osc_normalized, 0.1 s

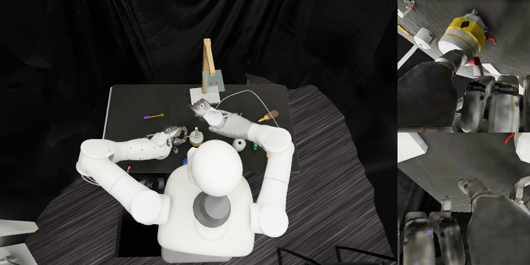R 533 106 161, 30 21 -93, -75 -55 -36, 27, tips -41 -83 199, -38 -116 199, -17 -80 100, 3 -81 93, 21 -87 83. L 401 142 109, 7 -51 -86, 99 15 -1, 9, tips -30 94 192, -31 112 195, -13 80 100, 8 81 93, 26 87 83. Camera 1 43 1275, 35 2 -94, 9 -100 1

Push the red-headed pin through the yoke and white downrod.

[0.000, 0.000, 0.000, 0.000, 0.000, 0.000, 0.36, 0.000, 0.000, 0.000, 0.000, 0.000, 0.000, 0.000, 0.000, 0.000, 0.000, 0.000, 0.000, 0.000, 0.000, 0.000, -0.003, -0.009, -0.003, 0.000, 0.014, 0.022, 1.00, 0.000, 0.000, 0.000, 0.000, 0.000, 0.000, 0.000, 0.000, 0.000, 0.000, 0.000, 0.000, 0.000, 0.000, 0.000]
